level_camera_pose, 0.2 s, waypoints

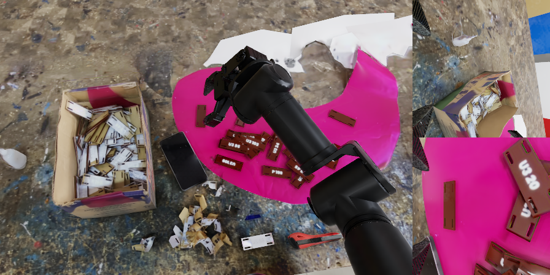R -19 725 441, -53 84 0, -2 0 -100, 95. L -477 516 46, 18 59 79, 98 -2 -22, 95. Camera 757, 0 90 44, 100 0 0
R495681360447584500498500400095 L381629262518559579598498478095

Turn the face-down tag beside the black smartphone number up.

R495682361444583501498500400095
